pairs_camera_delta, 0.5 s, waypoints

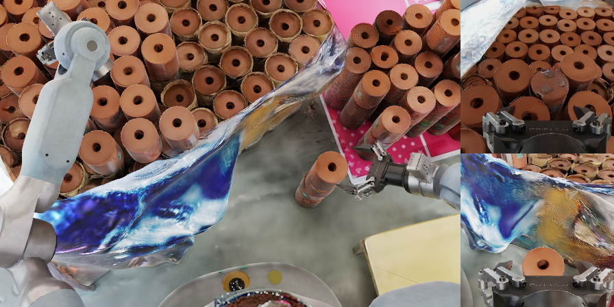R 272 31 1221, -66 -11 75, 42 -88 24, 99. L -389 -264 1176, -41 -25 88, 75 -64 17, 92. Camera 1631, 0 -26 -97

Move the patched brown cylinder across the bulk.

R: position x=+0 y=+0 z=+0 grip=+1 | L: position x=-7 y=-34 z=+18 rotation rx=-0.5 ry=-0.5 rz=-2.8 grip=-1
